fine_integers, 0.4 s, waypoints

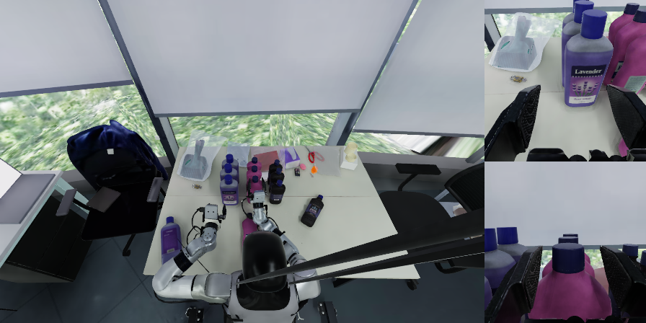R 444 -14 217, 93 3 37, 4 -100 -1, 55. L 316 168 210, 96 -10 -26, -10 -100 1, 63. Camera -107 62 1010, 64 -1 -76, -3 -100 -1
44400,-1426,21699,-17382,-193,-25676,5530,31584,16796,20984,24447,-1129,18663,6280

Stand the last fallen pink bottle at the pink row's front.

38589,-3873,22142,-18388,463,-25297,5678,34583,14133,18497,25225,-773,17178,5380
